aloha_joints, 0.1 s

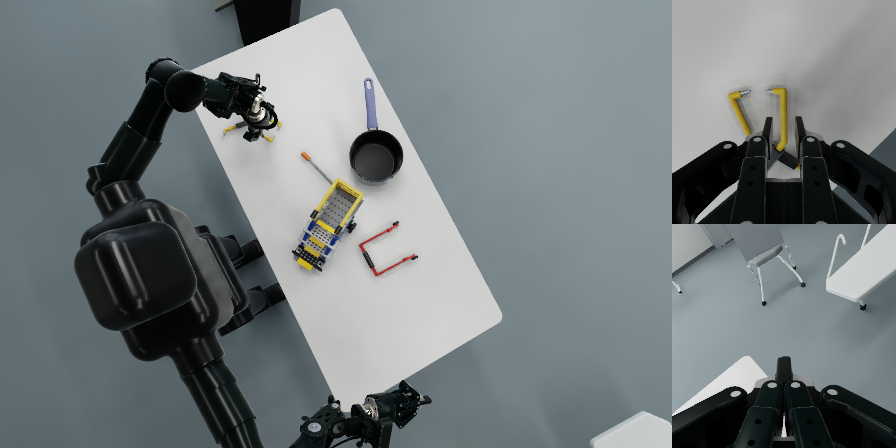R joints 101 -81 -60 100 -33 -36 -2, 402 -559 251, 83 -37 -42, -53 -75 -40, 0. L joints -95 29 57 -72 -87 25 28, 355 345 83, 0 -1 -100, -87 -49 0, 24. Camera 320 -207 1512, 7 13 -99, 88 -47 0
[-1.656, 0.504, 0.998, -1.263, -1.510, 0.432, 0.480, 0.27, 1.765, -1.422, -1.048, 1.753, -0.585, -0.620, -0.043, 0.00]

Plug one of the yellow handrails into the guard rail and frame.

[-1.625, 0.490, 0.996, -1.242, -1.515, 0.419, 0.467, 0.27, 1.763, -1.423, -1.046, 1.755, -0.587, -0.619, -0.045, 0.00]
